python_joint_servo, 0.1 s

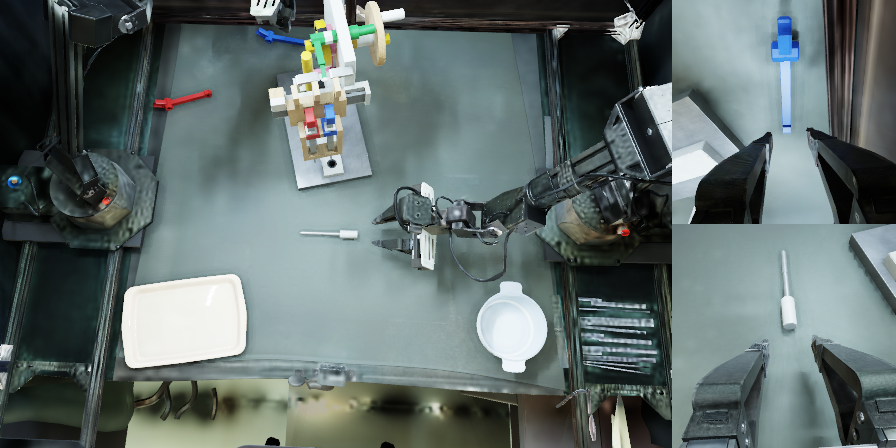R joints 14 8 57 24 -35 -12, -55 -67 42, 1 84 -54, 100 -1 0, 32. L joints 53 32 -16 -11 70 -116, 378 124 65, -7 -16 -99, 99 -16 -4, 26. Camera -303 -5 972, 27 2 -96, 4 -100 -1
right.servo_j([0.248, 0.147, 0.993, 0.424, -0.617, -0.215])
right.gripper.move(0.032)
left.servo_j([0.932, 0.559, -0.273, -0.185, 1.217, -2.018])
left.gripper.move(0.026)

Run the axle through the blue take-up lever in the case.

right.servo_j([0.212, 0.229, 0.937, 0.347, -0.639, -0.170])
left.servo_j([0.919, 0.578, -0.241, -0.178, 1.154, -2.021])
left.gripper.move(0.025)
